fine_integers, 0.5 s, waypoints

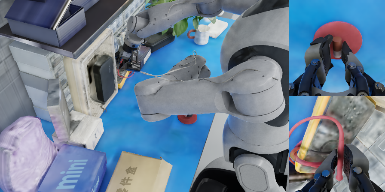R 626 -131 73, 36 23 -90, 67 61 43, 9. L 221 -38 22, 0 1 -100, -74 67 0, 13. Camera 13 801 955, 32 -64 -70, -89 -45 0
62637,-13116,7251,11742,25954,5422,925,22142,-3832,2228,-12705,28687,105,1268

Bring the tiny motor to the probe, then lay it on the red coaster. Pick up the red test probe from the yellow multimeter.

62663,-13170,6867,11743,25928,5472,2502,22014,-3900,1709,-12762,28679,28,2976
